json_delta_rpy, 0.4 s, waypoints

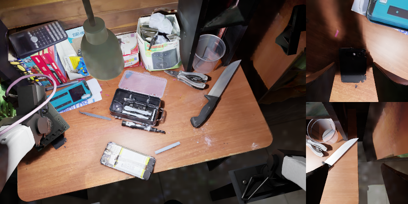R 276 -360 300, 82 -1 -57, -3 -100 -1, 87. L 268 313 17, 38 21 -90, 49 -87 1, 60. Camera -23 57 762, 40 -9 -91, -22 -98 0

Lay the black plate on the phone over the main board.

{"right": {"position": {"x": 0.1, "y": 0.0, "z": 0.3}, "rotation": {"roll": 0.0, "pitch": -0.1, "yaw": 0.0}}, "left": {"position": {"x": -3.4, "y": -0.1, "z": -2.0}, "rotation": {"roll": 0.1, "pitch": 0.5, "yaw": 0.0}, "grip": 0.36}}
